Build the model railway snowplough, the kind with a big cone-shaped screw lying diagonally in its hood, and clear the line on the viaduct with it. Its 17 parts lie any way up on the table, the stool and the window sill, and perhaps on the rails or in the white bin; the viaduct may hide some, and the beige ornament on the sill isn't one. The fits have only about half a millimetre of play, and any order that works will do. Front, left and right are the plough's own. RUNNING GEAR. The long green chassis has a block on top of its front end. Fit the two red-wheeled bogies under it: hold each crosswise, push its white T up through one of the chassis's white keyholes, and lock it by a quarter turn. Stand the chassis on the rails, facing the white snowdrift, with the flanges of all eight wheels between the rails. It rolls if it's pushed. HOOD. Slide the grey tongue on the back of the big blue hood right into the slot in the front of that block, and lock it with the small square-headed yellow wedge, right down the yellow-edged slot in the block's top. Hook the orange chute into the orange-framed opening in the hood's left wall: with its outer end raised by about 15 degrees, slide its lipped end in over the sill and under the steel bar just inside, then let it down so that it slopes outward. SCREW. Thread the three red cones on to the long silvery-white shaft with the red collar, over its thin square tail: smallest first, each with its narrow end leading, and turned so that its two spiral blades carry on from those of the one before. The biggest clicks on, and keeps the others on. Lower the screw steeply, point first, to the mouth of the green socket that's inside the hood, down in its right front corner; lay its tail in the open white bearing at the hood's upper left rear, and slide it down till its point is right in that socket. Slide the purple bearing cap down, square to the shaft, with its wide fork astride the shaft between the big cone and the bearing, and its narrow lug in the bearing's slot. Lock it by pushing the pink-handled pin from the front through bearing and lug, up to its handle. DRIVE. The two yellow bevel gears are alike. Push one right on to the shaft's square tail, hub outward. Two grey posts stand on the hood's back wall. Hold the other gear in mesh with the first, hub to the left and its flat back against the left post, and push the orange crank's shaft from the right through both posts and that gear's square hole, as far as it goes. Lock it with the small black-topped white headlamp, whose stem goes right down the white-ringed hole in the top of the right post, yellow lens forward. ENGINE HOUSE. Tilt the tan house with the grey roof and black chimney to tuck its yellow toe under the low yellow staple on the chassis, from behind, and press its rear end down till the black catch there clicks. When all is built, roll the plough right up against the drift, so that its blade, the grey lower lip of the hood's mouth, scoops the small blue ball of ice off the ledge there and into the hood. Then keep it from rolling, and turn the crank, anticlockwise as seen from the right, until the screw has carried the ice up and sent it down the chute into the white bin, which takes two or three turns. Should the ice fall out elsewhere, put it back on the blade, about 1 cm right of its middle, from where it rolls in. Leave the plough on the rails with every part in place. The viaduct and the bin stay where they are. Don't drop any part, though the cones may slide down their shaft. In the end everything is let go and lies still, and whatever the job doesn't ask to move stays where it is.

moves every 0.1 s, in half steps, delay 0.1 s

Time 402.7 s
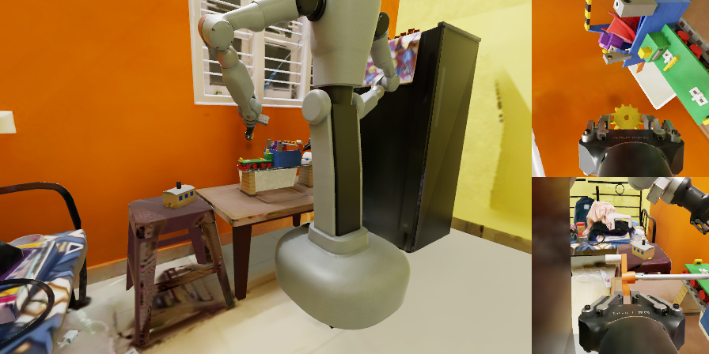C514 R545545558423544454449500586012e670456616 L478531605494547588473584453054e458434476

L515486528497510508490
L519488526496510509490
L513490519497506508490
L516490519498508506490
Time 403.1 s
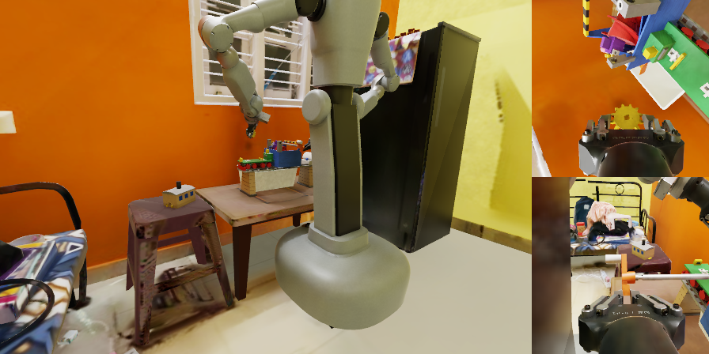C514 R545545558423544454449500586012e670456616 L481529610496549587464581453054e457435478

L515490520496510509490
L516488526496510509490
L519486528499508509490
L519488526497508510490
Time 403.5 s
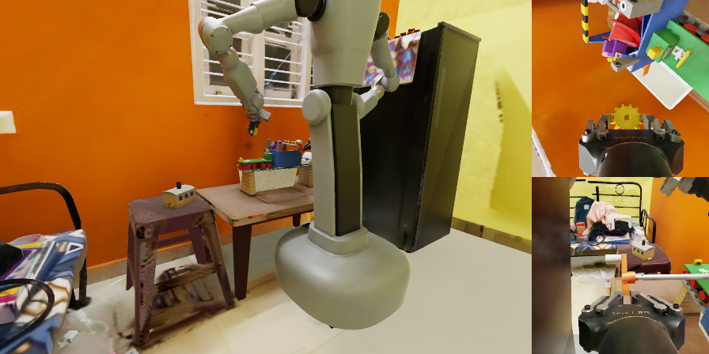C514 R545545558423544454449500586012e670456616 L484527614498551586456577453054e456436481

L514492518498506506490
L514494518497508508490
L519502518492510514490
L524498525494510515490e506522519
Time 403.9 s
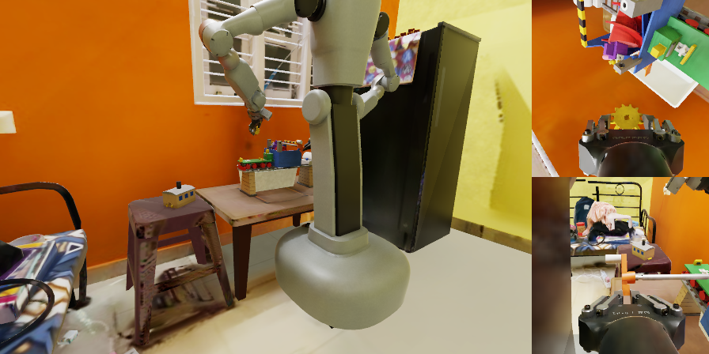C514 R545545558423544454449500586012e670456616 L486526618499554584447571454054e456437484

L525498523495510514490e504520518
L523506516495508514490
L522512513494508515490
L526518509494508515490
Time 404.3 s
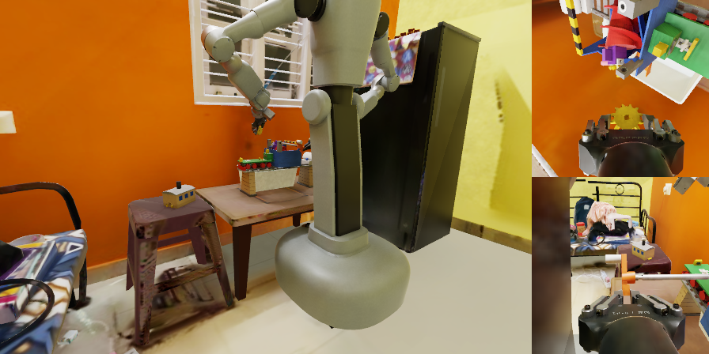C514 R545545558423544454449500586012e670456616 L490527622498557582437563455054e457441488

L520516510494506515490
L517518507495504511490
L514516508497504508490
L510518503497502505490
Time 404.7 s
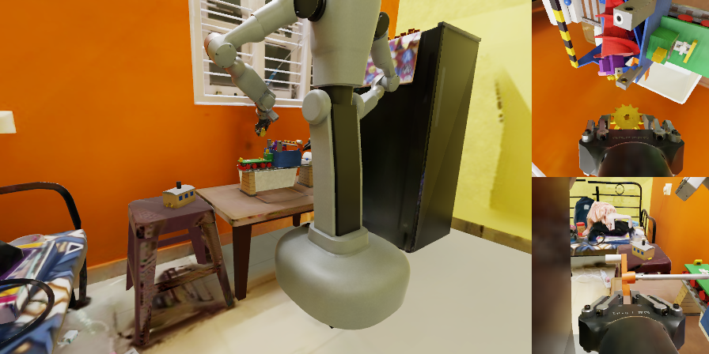C514 R545545558423544454449500586012e670456616 L495530623496559580429555456054e458445493

L510516503497502505490
L509514504
L508512503499502504490
L504510501
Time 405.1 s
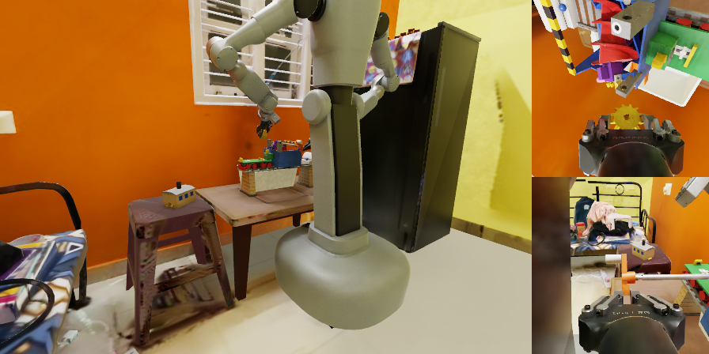C514 R545545558423544454449500586012e670456616 L497533624495560580426552456054e459447495

L506510502
L503510502
L504512501
L506512499
